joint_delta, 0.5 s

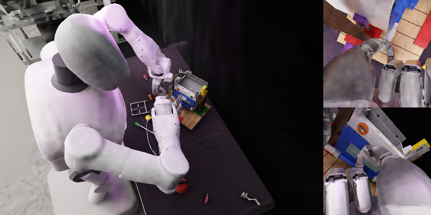R joints 80 -33 -12 100 68 -43 24, 484 42 141, 64 77 -4, 9 -2 100, 8, tips -44 -86 191, -43 -100 191, -27 -77 96, -7 -80 91, 11 -88 81. L joints 116 -22 -61 84 125 -43 -20, 458 116 71, 54 -52 -66, -84 -21 -51, 0, tips -41 91 185, -42 96 186, -27 77 97, -6 80 92, 12 87 83. Camera 120 -559 1063, 22 52 -83, 92 -40 -1

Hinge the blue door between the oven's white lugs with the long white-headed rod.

R499500500500501500499492t500500500i500500500m500500500r500500500l500500500 L515468481532475515492500t500499500i500501500l500500500
